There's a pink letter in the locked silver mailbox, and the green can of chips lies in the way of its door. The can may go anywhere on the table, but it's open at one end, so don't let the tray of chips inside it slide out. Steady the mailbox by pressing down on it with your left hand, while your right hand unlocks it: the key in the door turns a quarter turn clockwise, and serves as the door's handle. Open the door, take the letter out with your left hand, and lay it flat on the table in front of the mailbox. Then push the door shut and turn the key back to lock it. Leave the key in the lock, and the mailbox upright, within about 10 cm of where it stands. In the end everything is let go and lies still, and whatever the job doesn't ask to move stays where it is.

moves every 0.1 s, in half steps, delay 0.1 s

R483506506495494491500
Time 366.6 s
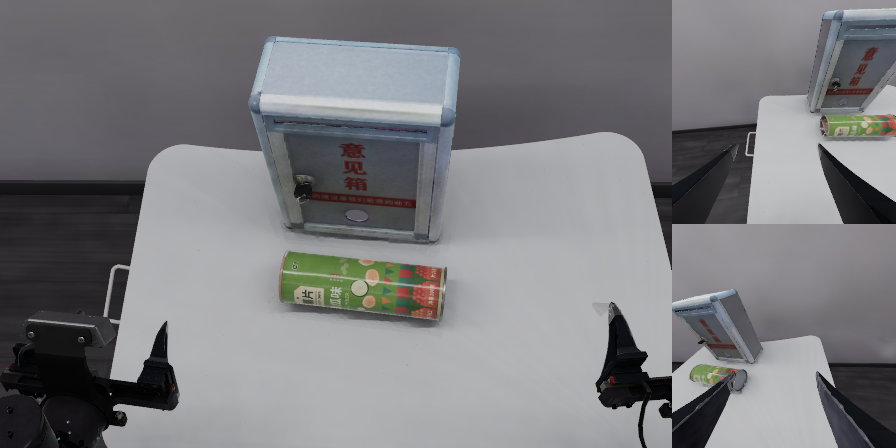C561 R562660314486520597598518510088 L431668317514535593599502485088

R467512510492488484500
R454508515492482475500
R449500519493480472500
R446500521492478471500
R446502523491476469500
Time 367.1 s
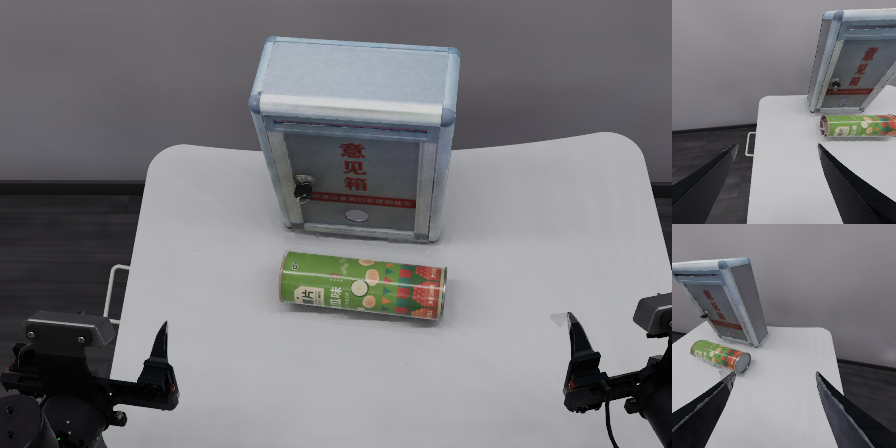C561 R551665316477536590597502524088 L431668317514535593599502485088

R448504522491476469500
R447506520491476469500
R446508518489476470500
R446508518489476470500
R450512516488476468500
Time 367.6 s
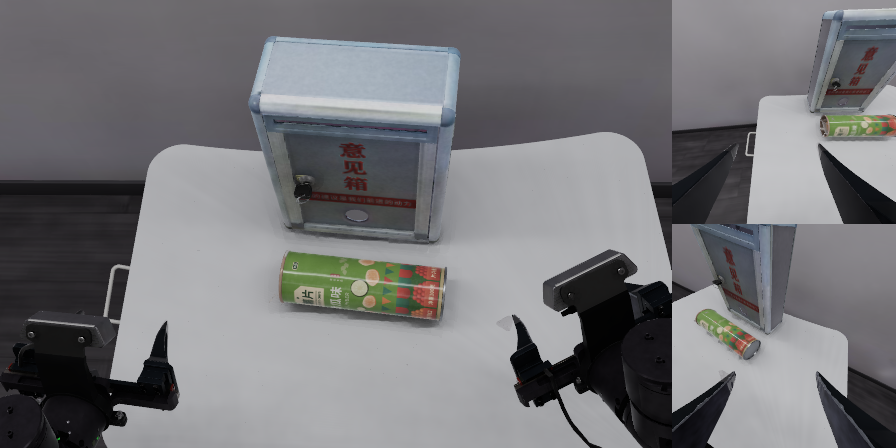C561 R539668320470553580588483544088 L431668317514535593599502485088

R452516515487476466500
R452516515487476466500
R452516515486476467500
R454518515485476465500
R453520513485474465500
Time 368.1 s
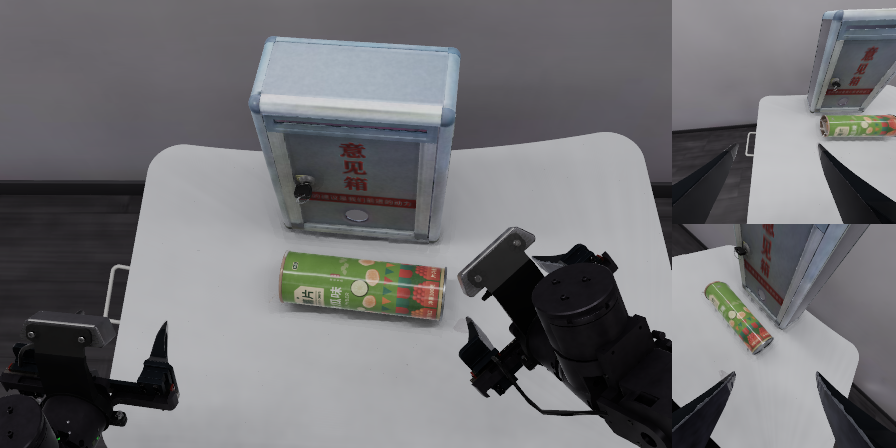C561 R527672324471569566572469563088 L431668317514535593599502485088

R454520510485474465500
R454518510485474465500
R454518512485476465500
R454520512485476465500
R454520510483474466500
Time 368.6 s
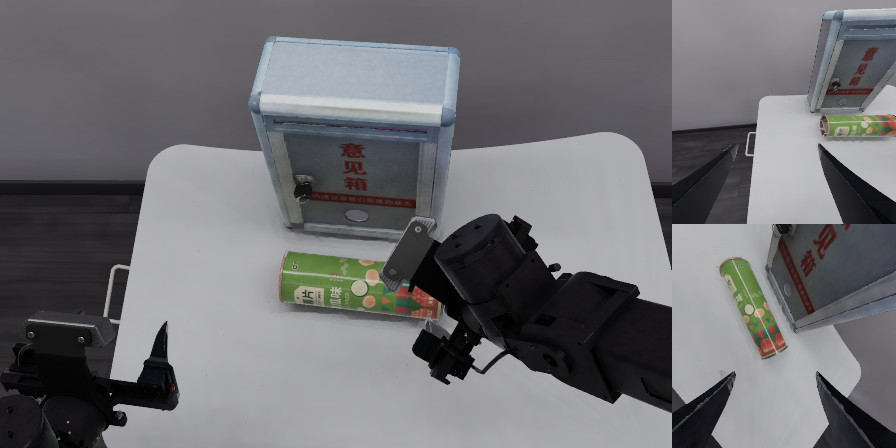C561 R514677328479583552549463579088 L431668317514535593599502485088

R454520510483474466500
R454520510483474466500
R454522510485474465500
R475514504490484476500
R480514501493488481500
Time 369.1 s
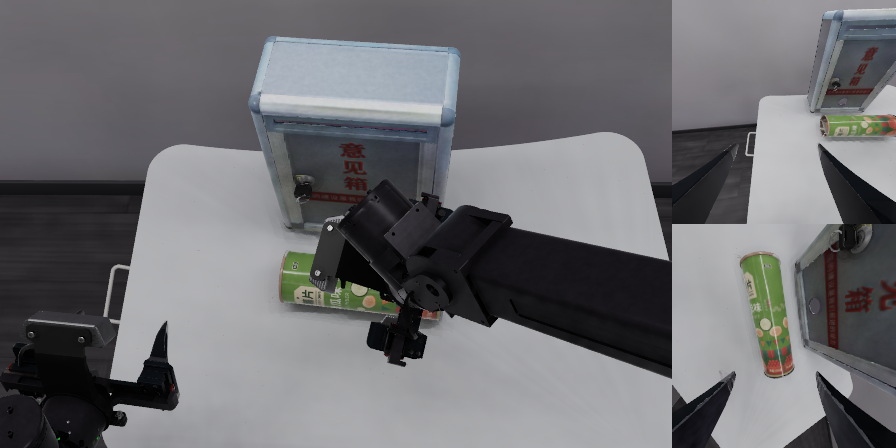C561 R503682332490592538525465590088 L431668317514535593599502485088

R479514504492490484500
R473516505493490486500
R482514500494492488500
R489508501497494490500
R492506502499496494500
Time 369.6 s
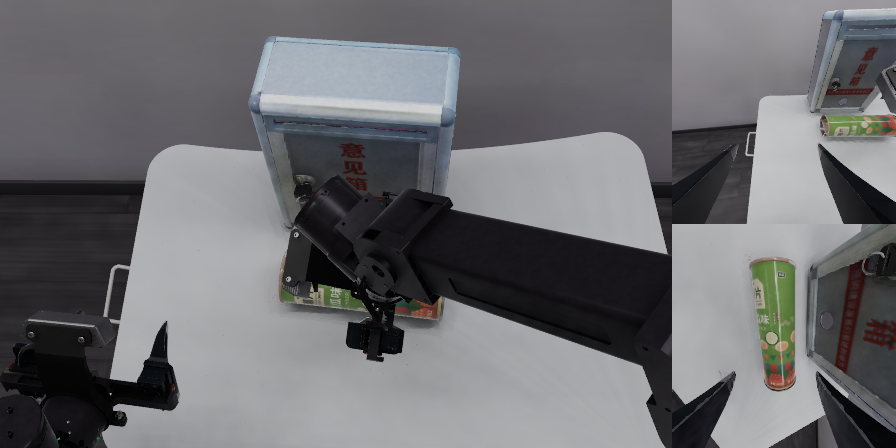C561 R497685333496594533516468593088 L431668317514535593599502485088

R492506502
R491508500
R491508500
R490508503
R493506504
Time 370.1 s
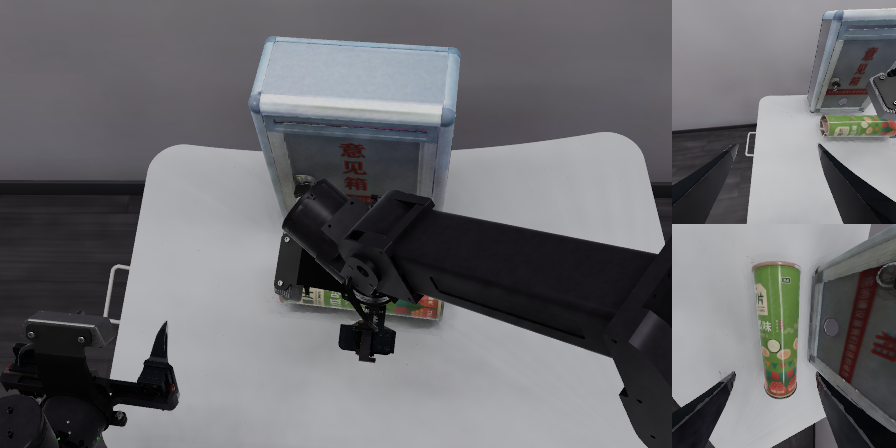C561 R495688334497594533515468593088 L431668317514535593599502485088

R496502502
hold
R499496498
R499496498
hold
hold
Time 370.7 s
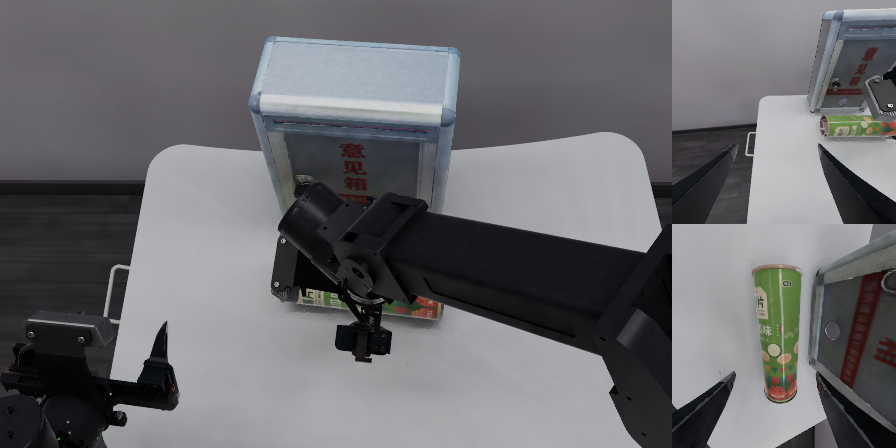C561 R495688334497594533515467593088 L431668317514535593599502485088

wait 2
R496510506497500499500
R491524513496502500500
R490546521494502501500
R491558522492502502500
R491560522
R493558521
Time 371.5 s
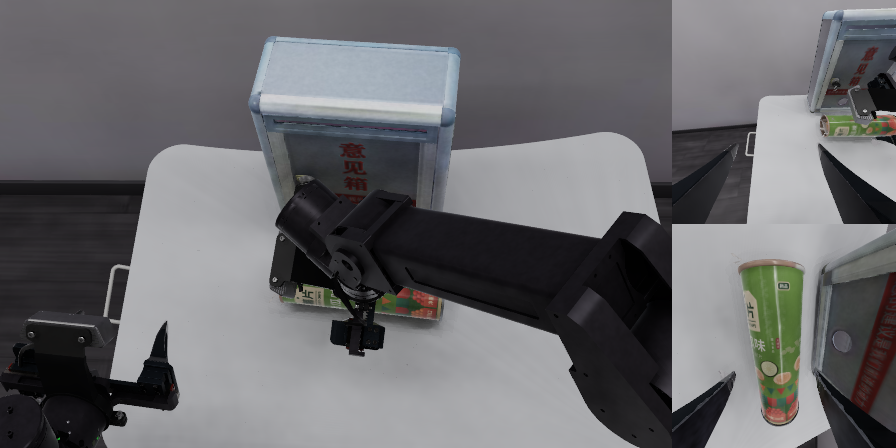C561 R493698338498595530517471594088 L431668317514535593599502485088

R493548517
R495540516
R494520510501498502460
R496508504501498502460
R496500502501498502469
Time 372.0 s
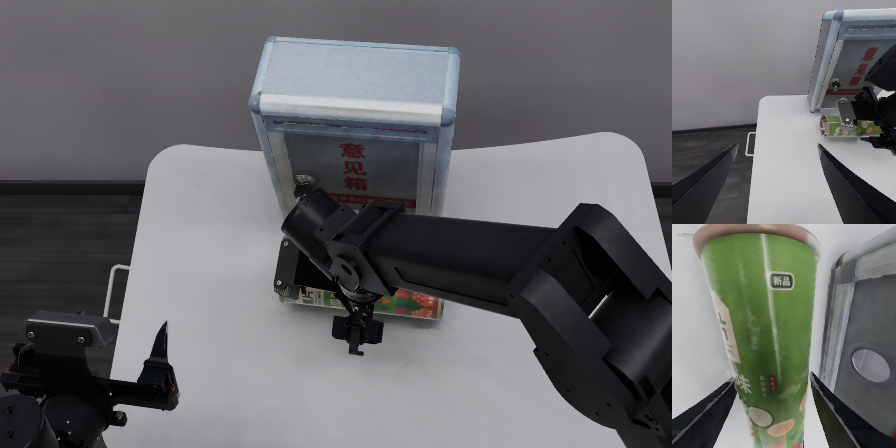C561 R493706341498595530517471594069 L431668317514535593599502485088

R496500502501498502476
R496500502501500502476
R498500501501500502476
R497484495
R495470491
R495458487
R495450489
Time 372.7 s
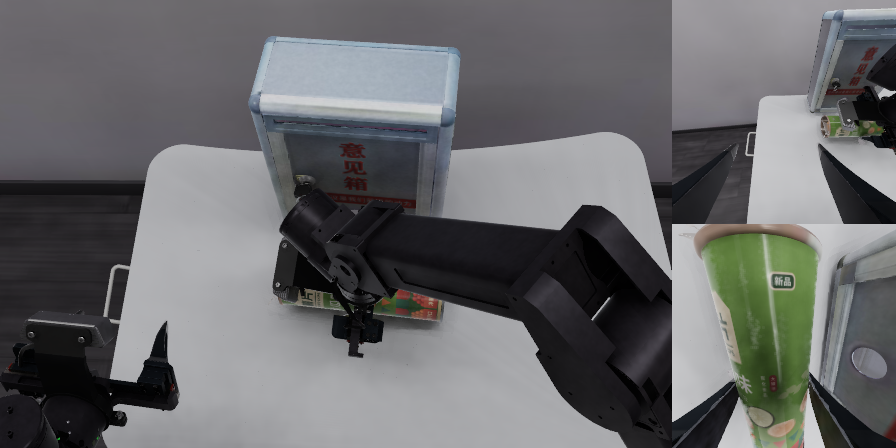C561 R492703339498596529516471594069 L431668317514535593599502485088

R497466495
R498480501
R500490504
R500490504
R498490505
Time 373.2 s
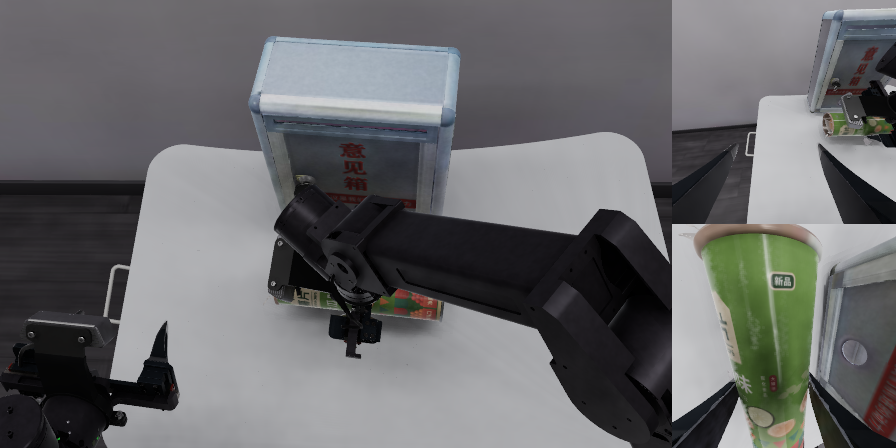C561 R492700338498596529516471594069 L431668317514535593599502485088

R500490504
R500490504
R498490505
R498490505
R500490504
R500490504
R498490505
R498490505
R500490504
R500490504
R498490505
R498490505
R500490504
R498490505
R498490505
R498490505
R500490504
R500490504
R500490504
R500492504
R500492504
R517492503
R532494502
R556494501
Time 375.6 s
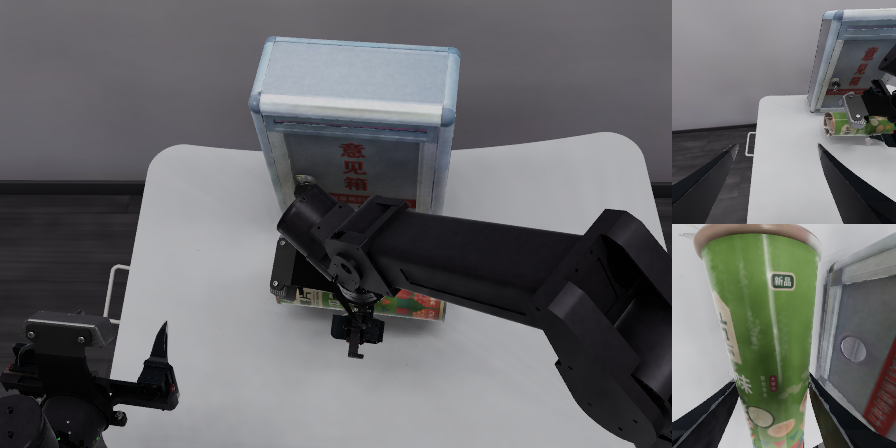C561 R495699338498596530517471594069 L431668317514535593599502485088

R568496501
R552494501
R550496502
R557496498
R572496500
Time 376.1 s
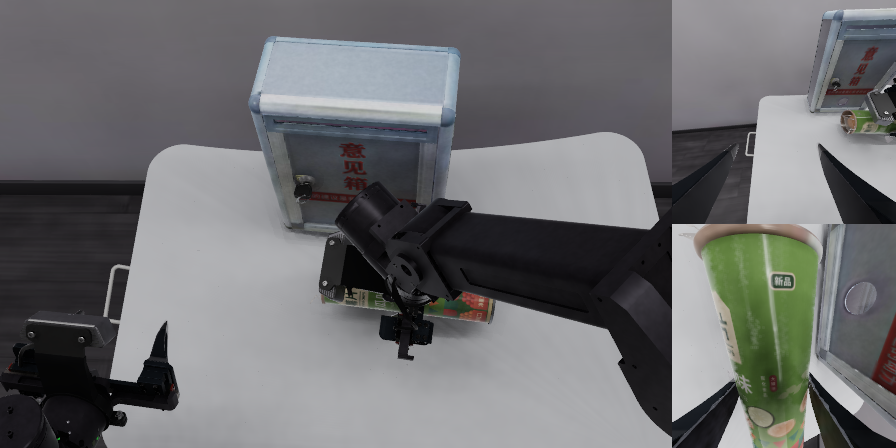C561 R510699336498596529517471594069 L431668317514535593599502485088

R548496502
R545498500
R555498497502498504490
R575498498
R550498502
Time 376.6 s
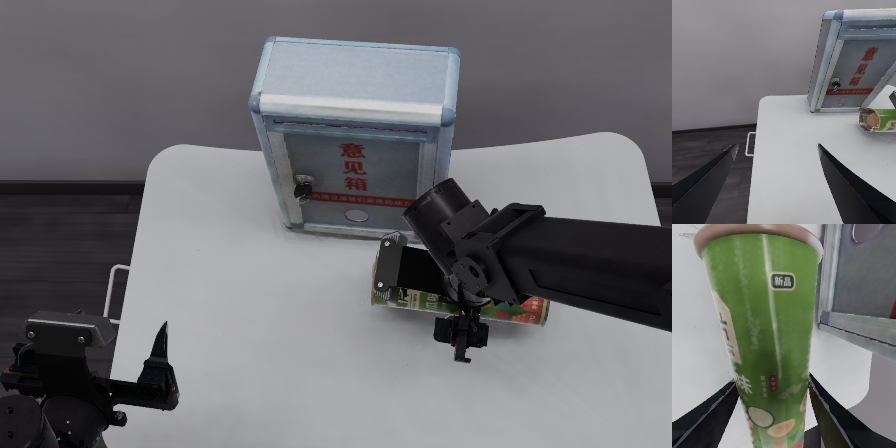C561 R526699336499595530519471594069 L431668317514535593599502485088

R545498500
R555498497
R575498498
R549500500
R544502498
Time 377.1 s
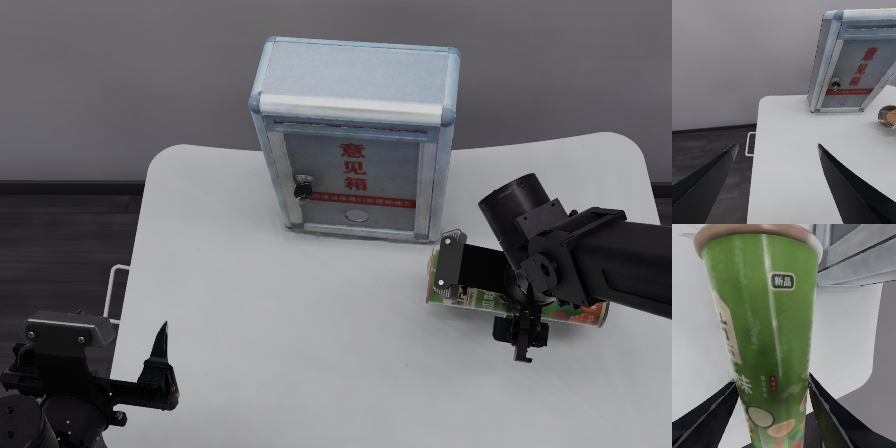C561 R541698335499595530519471594069 L431668317514535593599502485088

R547502496500496504490
R557502498
R536502500
R520512499
R515518499
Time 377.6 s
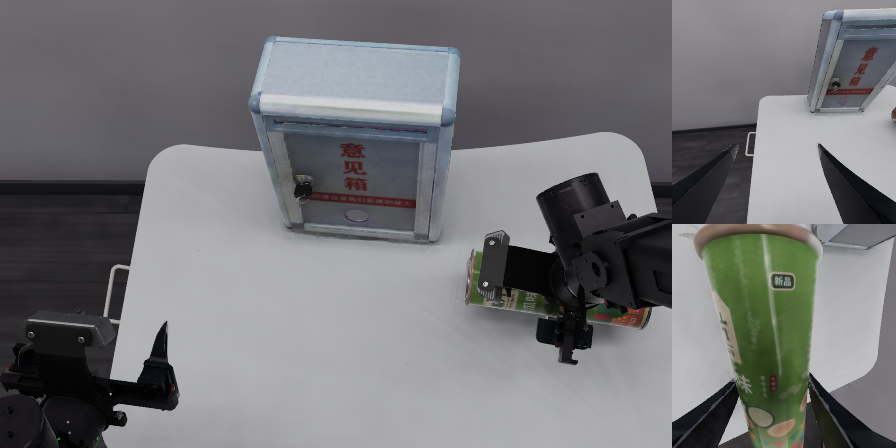C561 R550699334498595530519471594069 L431668317514535593599502485088

R515520499
R513520498
R506516499
R503514501
R502516499
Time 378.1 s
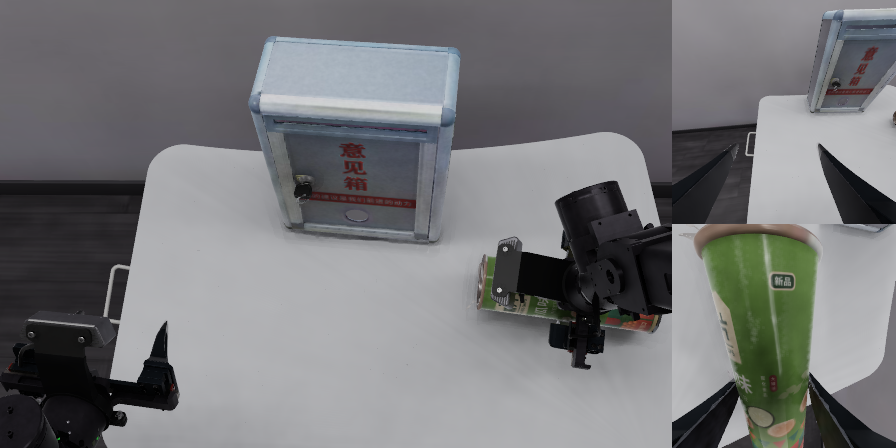C561 R554702334498595530519471594069 L431668317514535593599502485088

R504518498
R504518498
R504516498
R499510498
R497506499
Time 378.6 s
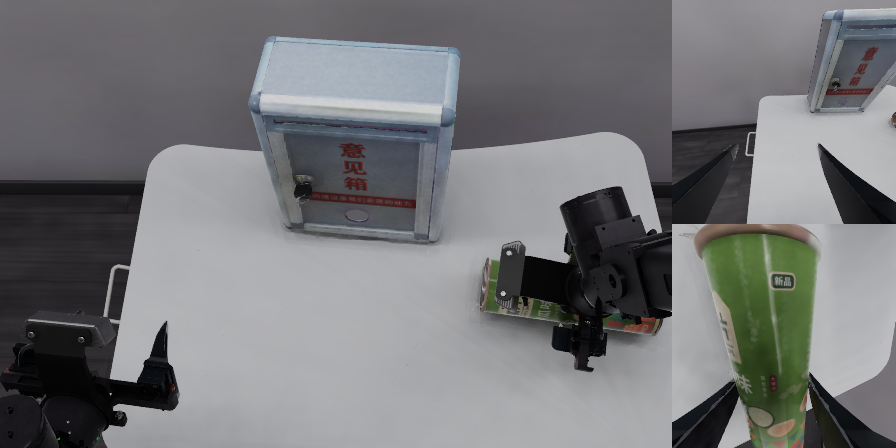C561 R555705334498595530519471594069 L431668317514535593599502485088

R497504499499500503520
R497504499499500503520
R497504499499498503516
R496506497
R496506497
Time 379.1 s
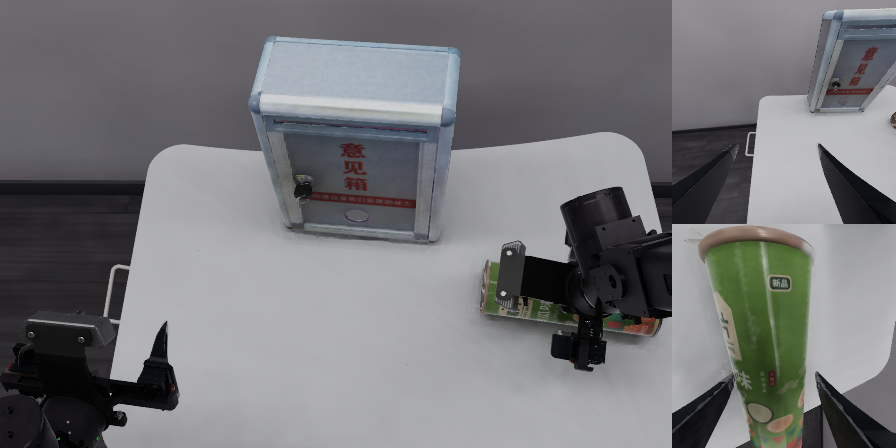C561 R555705335498595531519470594087 L431668317514535593599502485088

R497506495
R498504496
R497506495
R497506495
R497506495
R497506495
R497506495
R497504495
R500504496
hold
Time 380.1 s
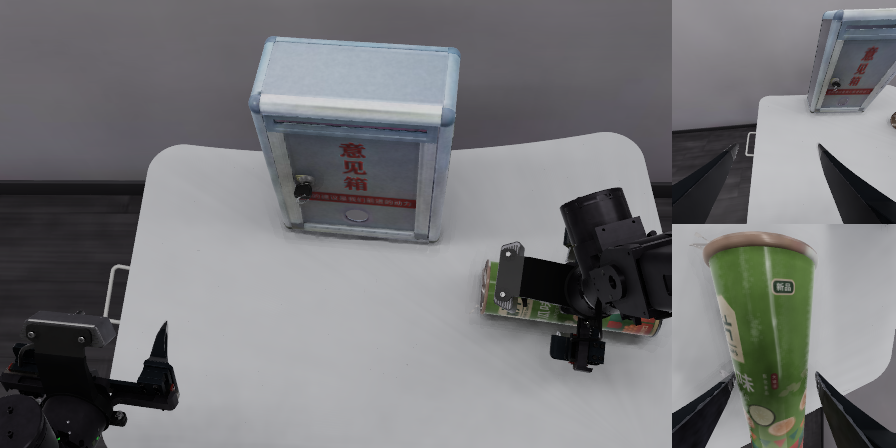C561 R554705334496595530519471594087 L431668317514535593599502485088

hold
R501484493 L510490511496502502500
R502466486 L518480522494504501500
R499430476502500499500 L532452546492508502500
R495410469 L542436562490508503500
R473426478511502495495 L548436563488510504500
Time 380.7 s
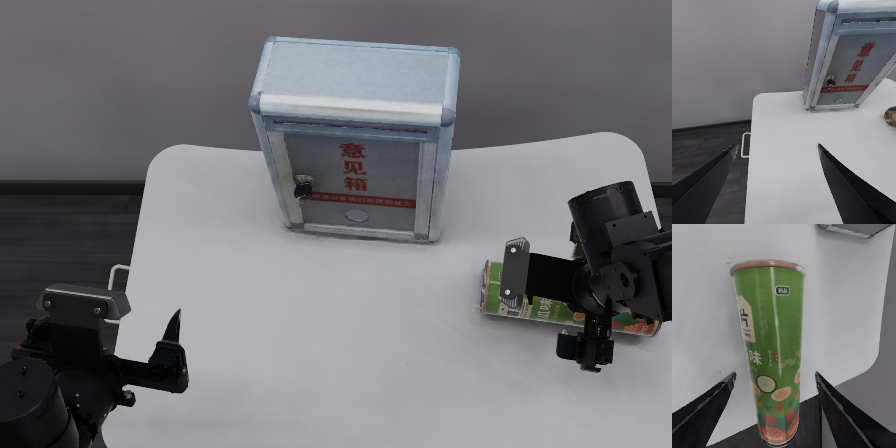C561 R554694331496595532518469593087 L437663323519545588598502478088

R454454494518506491495 L542446557488508504500
R444468504522508491500 L537456551486508503500
R442474514528510493494 L537458546484508504500
R439478522532510493494 L539458545484508504500
R437482525532508493500 L540460545484510504500
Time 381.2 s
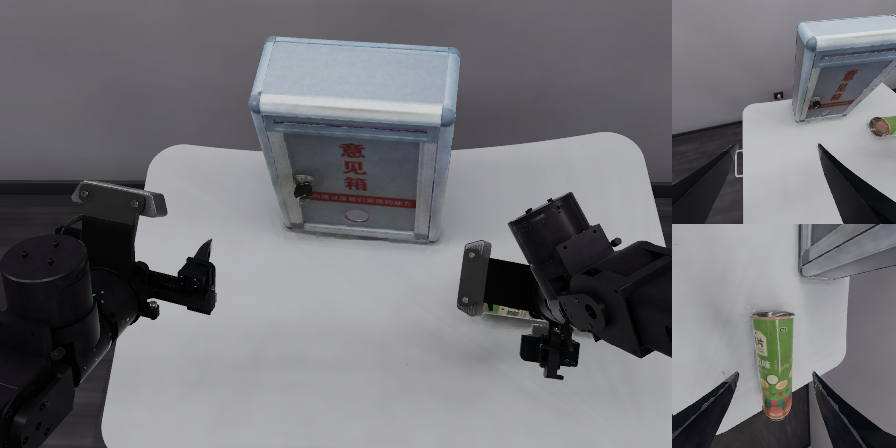C561 R540687331502588547516453587078 L447651336523555581596503471088

R439486526532508493494 L540462545484510504500
R438482527532510493494 L540460545484510504500
R439482526533510494500 L542460544482510505500
R439480526533510494494 L542462544482510505500
R439480526533510494494 L544466543484510504500
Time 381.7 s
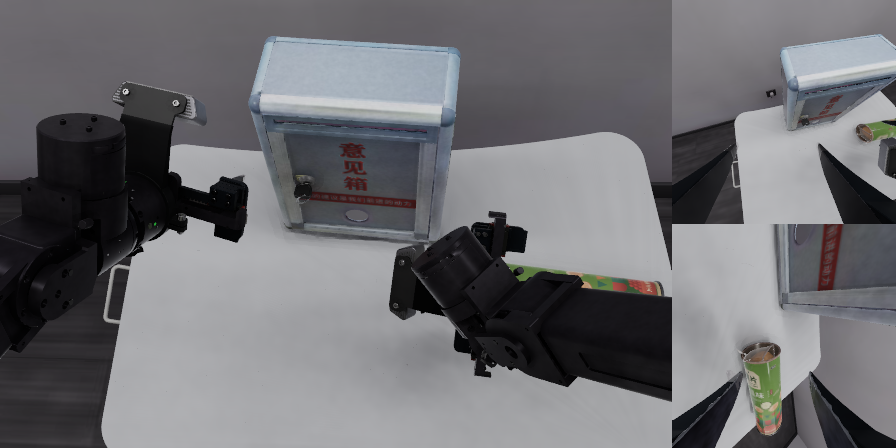C561 R525685336509575565514434574071 L457641349526565572593501465088

R438480524535508494500 L543468541484510504500
R439480522535508494494 L548472541488510504500
R439480522534508492494 L552476541490508503500
R440478524533510494500 L555480542490506503500
R440478524533510494494 L555484542494502501500
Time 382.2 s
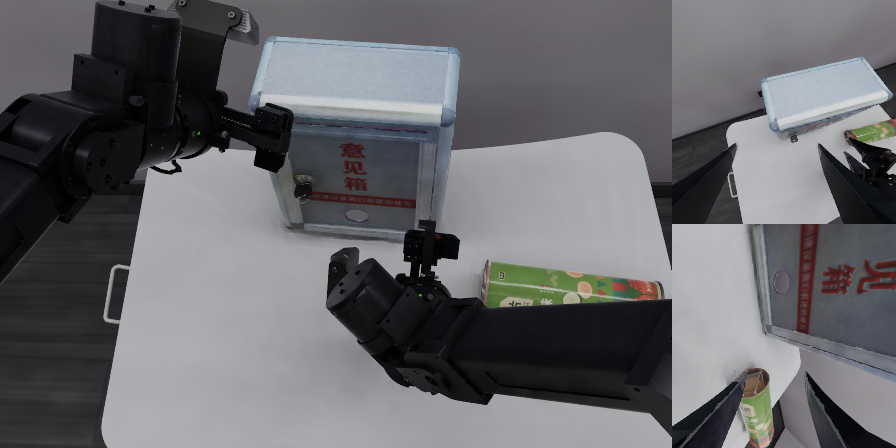C561 R509683340515557580510418557062 L469635360530571564591500458088

R439478522535508494494 L557490541
R438478520535508494500 L557492541
R436476519535508494494 L551500539
R432474521536508491494 L543506536
R439476517532508493500 L535510529
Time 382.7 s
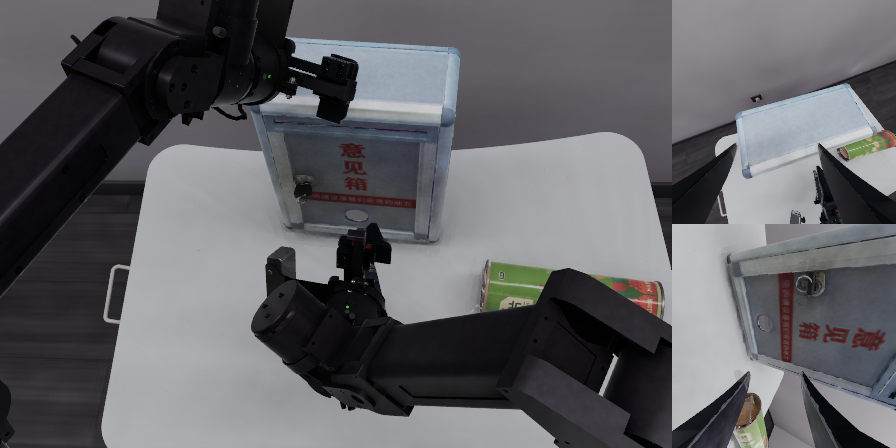C561 R493681345520536591506407535052 L483635370530572562590499457088

R446476514530508494494 L522510518
R455476514526506494494 L514508511
R462478510522506495500 L509504509
R469480509519506497500 L507500510
R476482505517506498500 L506498508
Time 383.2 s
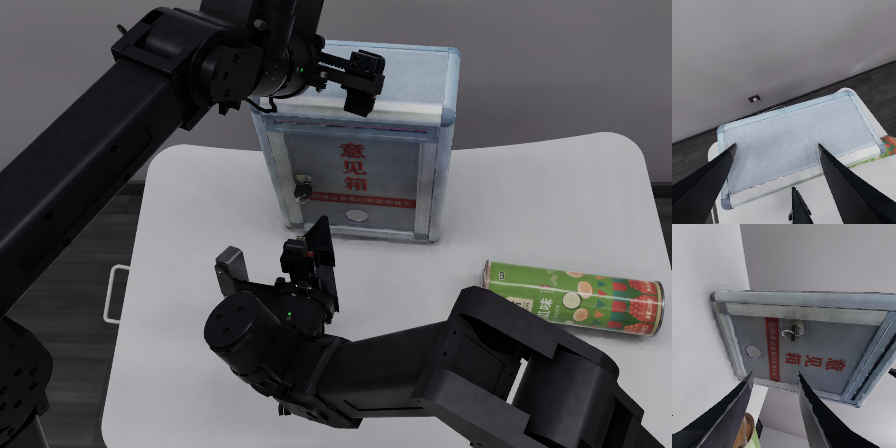C561 R481679348523518596501402518047 L487639373530573561590499457088

R486486503511504499500 L503496505
R489486501509504500500 L502494504
R487486502507504501500 L501492502
R487488500509504500500 L501492502
R487490500509504500500 L501492502
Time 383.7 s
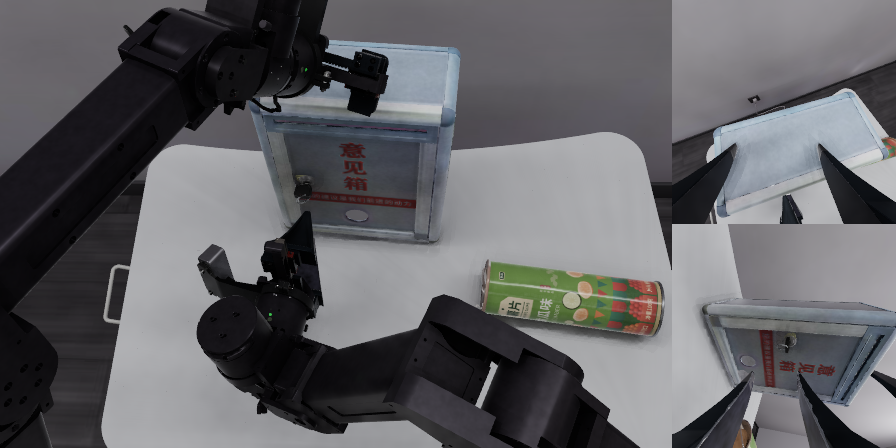C561 R478678349524512596499401512047 L487639374530573562590499457088

R487490500509504500500 L499492503
R489488501507504501500 L498492501
R493488499505504502500 L498492501
R499490498 L500492500
R501494497 L500494500
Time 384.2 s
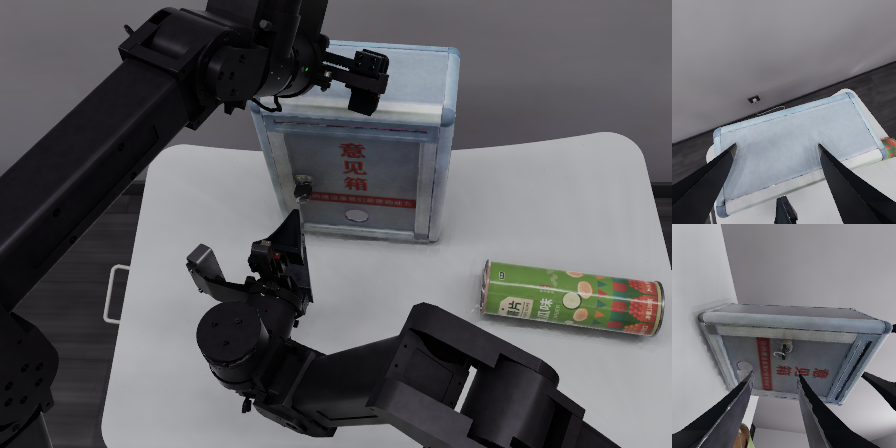C561 R475678350525508597498400508047 L487639374530573562590499457088

R501494497 L498492501
R501494497 L498494501
R501494497 L498494501
R501494497 L498492501
R501494497 L498492501
R499496498 L498494501
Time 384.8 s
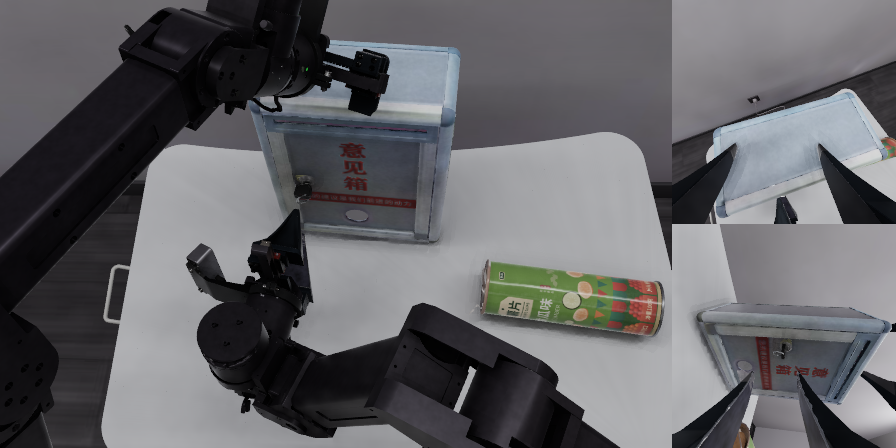C561 R475677349525507596499400508047 L487639374530573562590499457088

L498494501
L498492501
L498494501
L498494501
L498492501
L498492501
L498494501
L498494501
L498494501
L498492501
L498492501
L498494501
L498494501
L498494501
L498494501
L500494500
R499498512504502500492 L500506500
R498496523508504498492 L501520497
R503494532509506495492 L497532490496500502500
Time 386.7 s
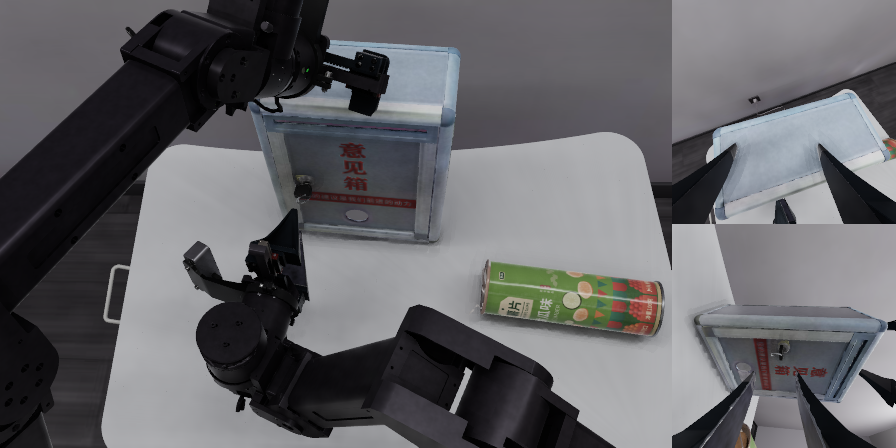C561 R475677351527505596500400505040 L487641374529573562591499458088

R505492536509506495500 L495534487493500504500
R503494523505502497500 L495534487489502505500
R502496517 L494544483486502507500
R497496517 L492554479482502509500
R499496521 L490562476480500510500
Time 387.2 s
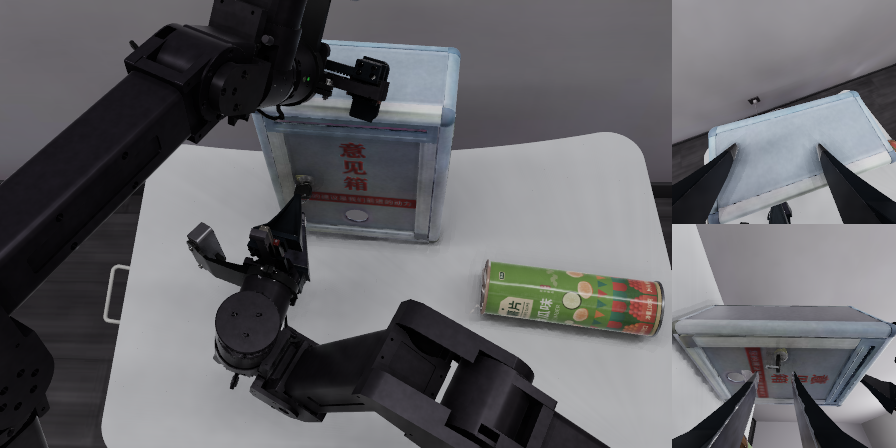C561 R476676356530501595499400501036 L487641374530571563591499458088

R500500518 L490564476479502511500
R498500514 L487568475477502512500
R497500513 L488574472475502513500
R497500513 L487578471473502514500
R500502513 L486584469471502514500
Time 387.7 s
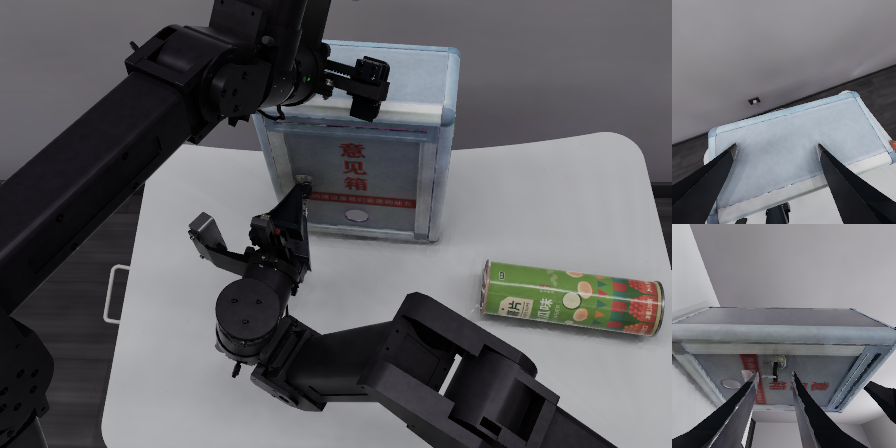C561 R476676359530501595499400501036 L488641374530571564591499458088

R500502513 L485588465470502515500
R498500510 L485588465471502514500
R496500506501498497464 L485588465471502514500
R496500504501498497464 L485588465470502515500
R497500504499498498478 L484588463470502515500
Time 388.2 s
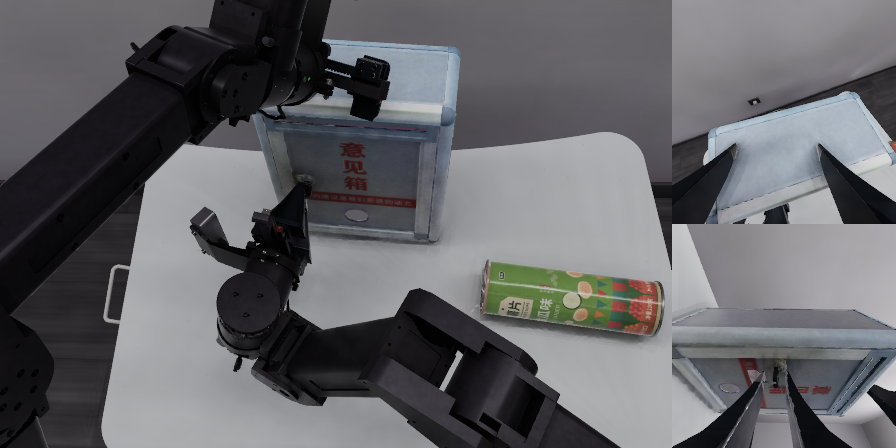C561 R476676360530500595499400501005 L488641375530571564591499458088

R499502503 L484586463470502515500
R499502503 L484588463470502515500
R497502504 L484588463470502515500
R499502503 L484588463470502515500
R499502503497498495497 L484588463470502515500
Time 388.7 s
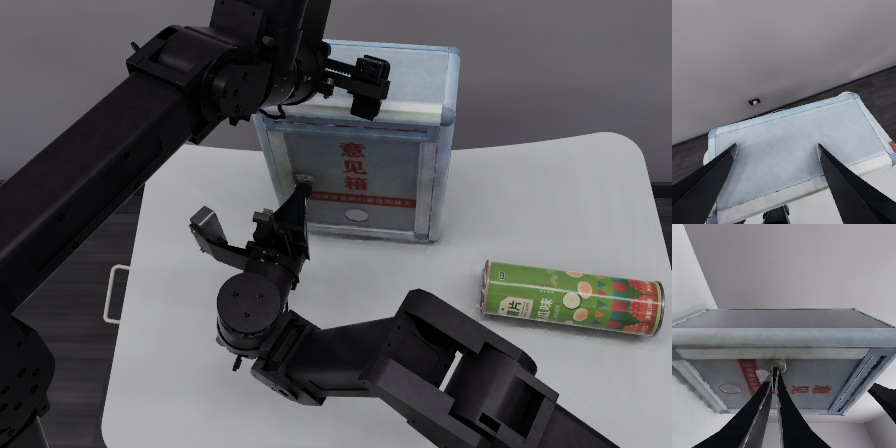C561 R476676360530501595500400501004 L488641375530571564591499459088

R499502503 L484588463470502515500
R497502504 L484588463470502515500
R499502503 L484588463470502515500
R499502503499498494497 L484588463470502515500
R499502503499498494497 L484588463470502515500
L484588463470502515500
R499502503 L484588463470502515500
R499502503 L484588463470502515500
L484588463470502515500
L484588463470502515500
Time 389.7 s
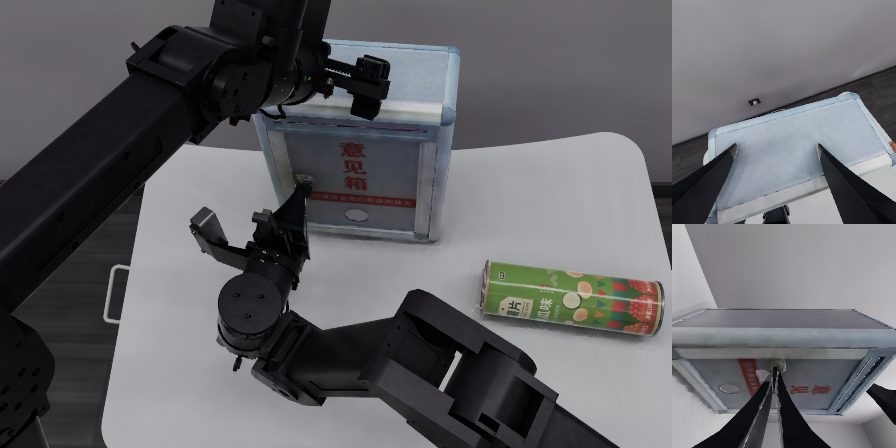C561 R476676360530500595499400501004 L488641375530570564591499459088

L484588463470502515500
L483588462470502515500
L483588462470502515500
L483588462468502516500
L483588462468502516500
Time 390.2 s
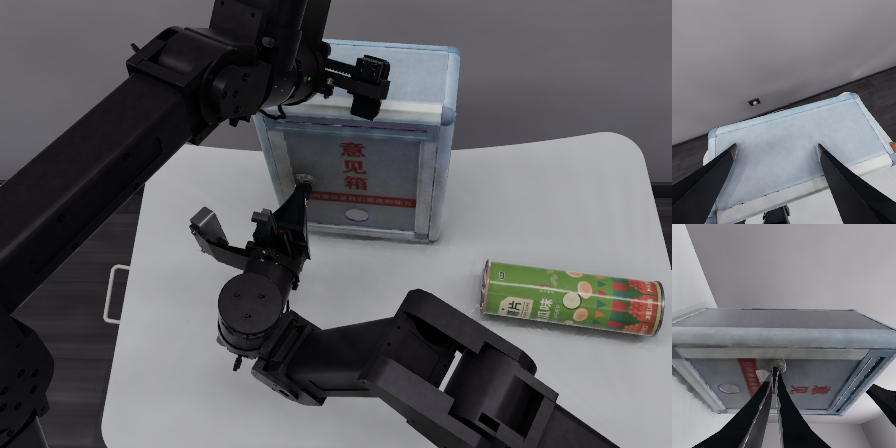C561 R476676360530500595498400501004 L488641375530570564591499459088

L483588462468502516500
L483588462470502515500
L483588462470502515500
L483588462470502515500
L483588462468502516500
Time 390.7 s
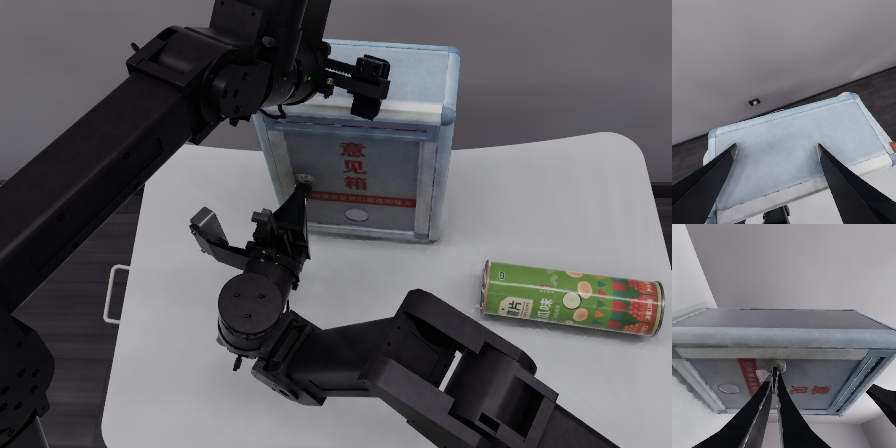C561 R476676360530500595498400501004 L488641375530570564591499459088

L483588462468502516500
R498502501502498517497 L483588462468502516500
R496502502506498533497 L483588462470502515500
R498502501506500542497 L483588462470502515500
R498502501506500546497 L483588462470502515500
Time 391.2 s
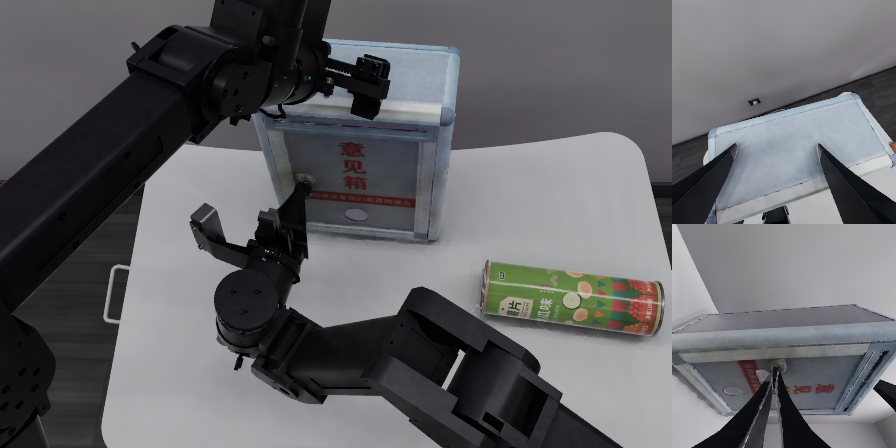C561 R476676360529502596513401499004 L488641375530570565591499459088

R499502498506500548497 L485588461468502516500
R499502498506500548496 L485588461468502516500
R499502498508500547496 L484588459468502516500
R499504498508500547496 L484588459470502515500
R499504498509500549496 L484588459470502515500
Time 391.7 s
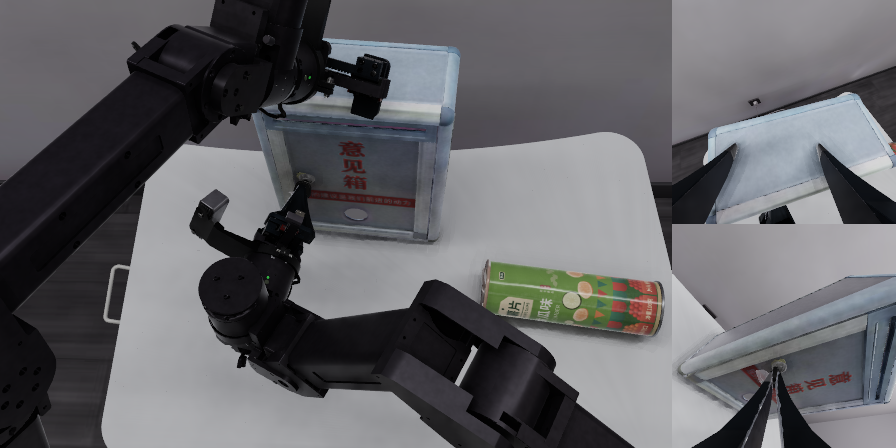C561 R476676360528507596546411494004 L488641375530570565591499459088

R499504498507500550496 L485588461468502516500
R499504498506500548496 L484588459468502516500
R499504498506500548496 L484588459468502516500
R499504498506500548496 L484588459468502516500
R499504498506500548496 L484588459468502516500
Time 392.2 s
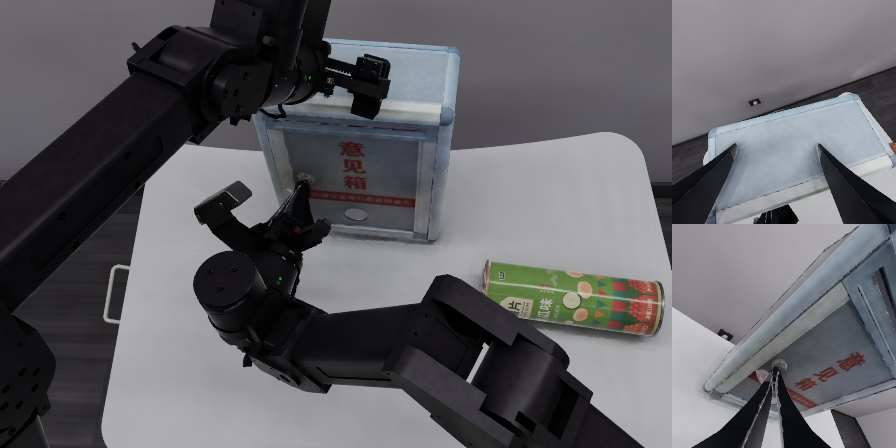C561 R476677360525512596574434489004 L488641375530570565591499459088

R499504498506500548496 L484588459468502516500
R499504498508500547496 L482588460468502516500
R499504498508500547496 L482588460468502516500
R499504498506500548496 L484588459468502516500
R499506498506500548496 L484588459468502516500
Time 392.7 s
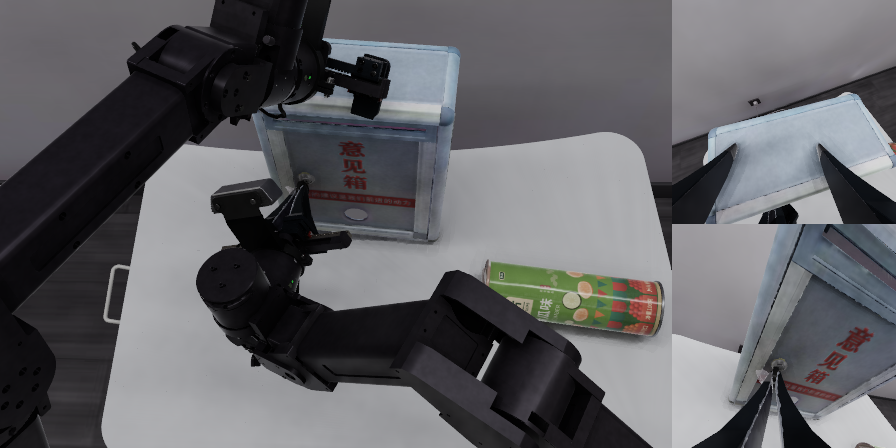C561 R476677360520514597592465486004 L488641375530570564591499459088

R497506499506498548496 L484588459468502516500
R497506499506498548496 L484588459470502515500
R497506499506498546496 L484588459470502515500
R498506487504490529496 L485588461468502516500
R497506477500482513496 L484588459468502516500
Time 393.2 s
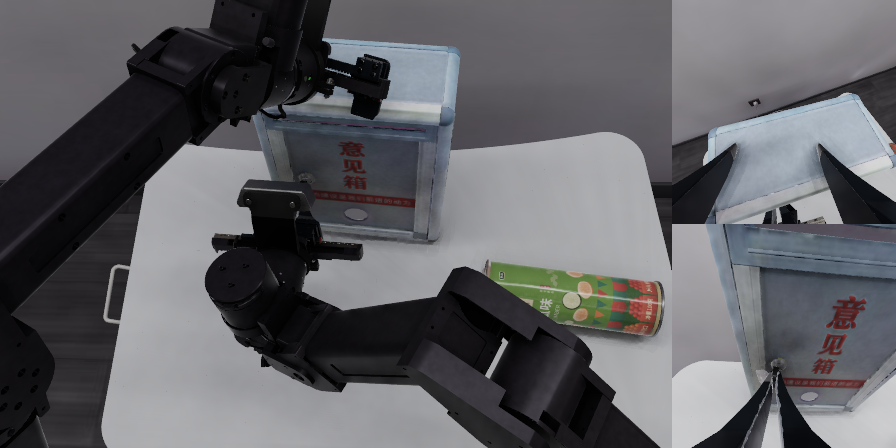C561 R476677360514515598599497486004 L488641375530570565591499459088

R500506464500470504496 L484588459468502516500
R503506453498462501496 L482588460468502516500
R506504450499460498496 L484588459468502516500
R510506450499460498496 L484588459468502516500
R513506451501460497496 L484588459468502516500
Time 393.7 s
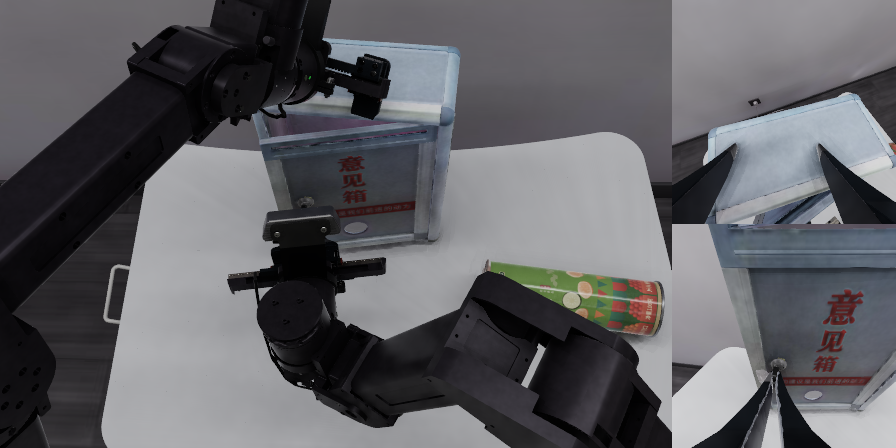C561 R477677350485516598599501515004 L488641375530570565591499459088

R516506452499458498496 L484588459468502516500
R519506453499458498496 L482588460468502516500
R522506455499458498496 L484588459468502516500
R528506457499460498496 L484588459468502516500
R528506459499460498496 L484588459468502516500
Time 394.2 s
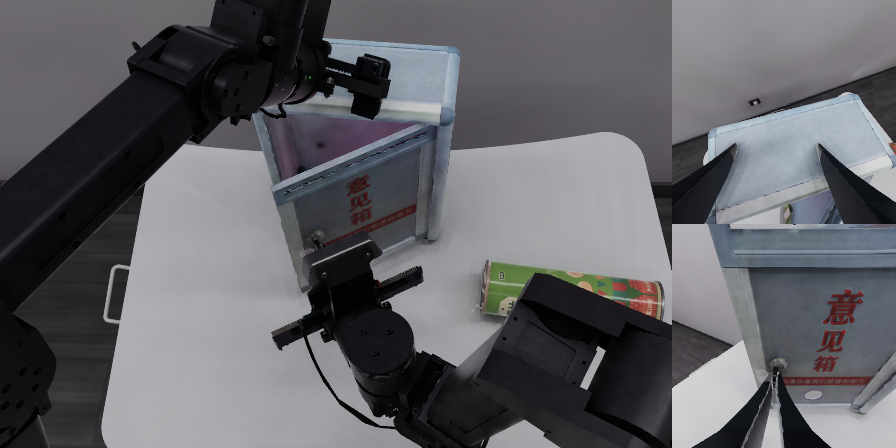C561 R482677339453516587588501548004 L488641375530570565591499459088

R532504461499460498496 L482588460468502516500
R535506462499460498496 L484588459468502516500
R538504465499460498496 L484588459470502515500
R540504469499462498496 L484588459470502515500
R544504471499462498496 L484588459468502516500
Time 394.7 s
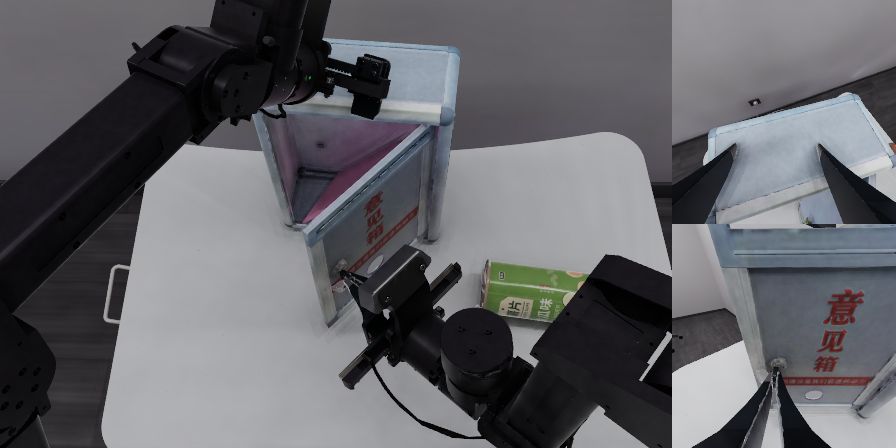C561 R490677330426516565566501575005 L488641375530570565591499459088

R545504473500462500496 L484588459468502516500
R547502478498462501496 L484588459468502516500
R546502481497462499496 L484588459468502516500
R545502486497466499496 L484588459468502516500
R538502492499472498496 L484588459468502516500
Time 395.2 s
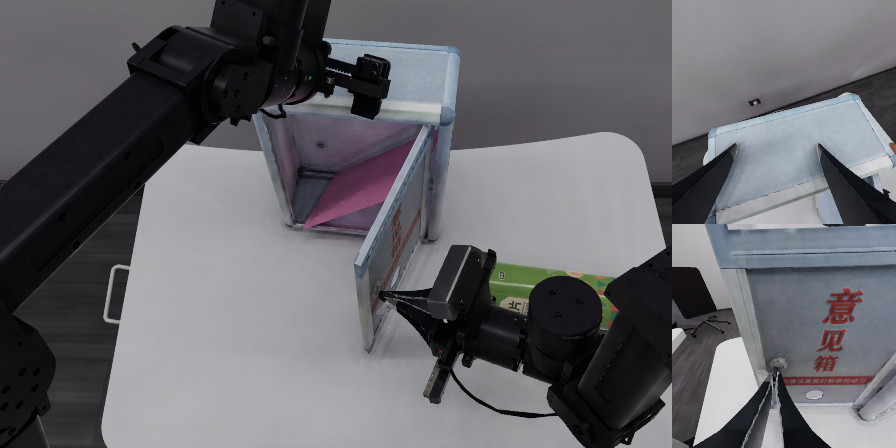C561 R501677324408516537538502593004 L488641375530570565591499459088

R531502495500478500496 L484588459468502516500
R517502498500488500496 L484588459468502516500
R513500500500492500496 L482588460468502516500
R513500500500492500496 L482588460468502516500
R516500501499490498496 L484588459468502516500
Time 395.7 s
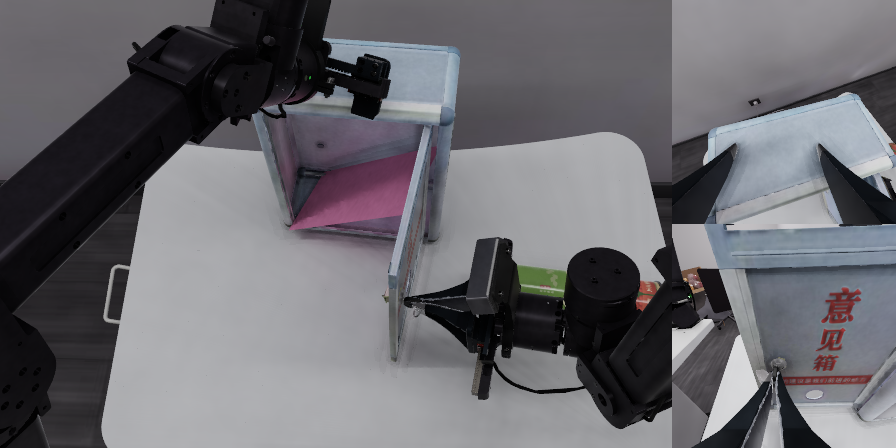C561 R506677323404515523524503597004 L488641375530570565591499459088

R514500502499490498496 L484588459468502516500
R514500502499490498496 L484588459468502516500
R513500500500492500496 L482588460468502516500
R509500500500494500496 L484588459468502516500
L484588459468502516500
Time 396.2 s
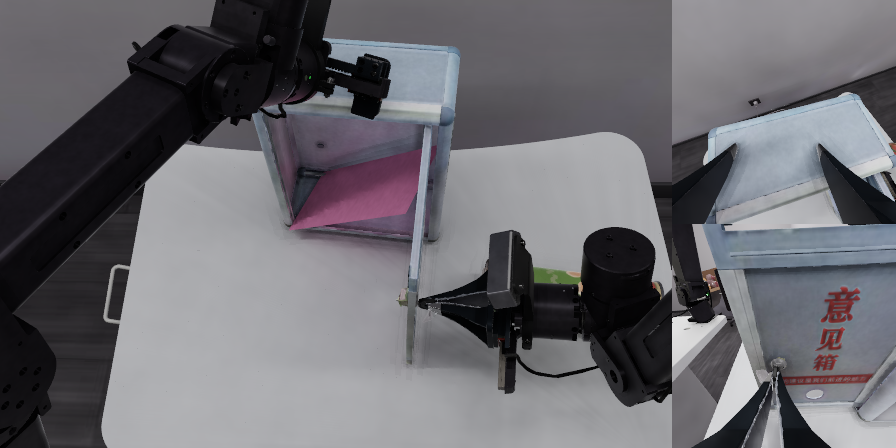C561 R510677323402515514515503599004 L488641375530570565591499459088

L484588459470502515500
L482588460470502515500
L484588459468502516500
L484588459468502516500
L484588459468502516500
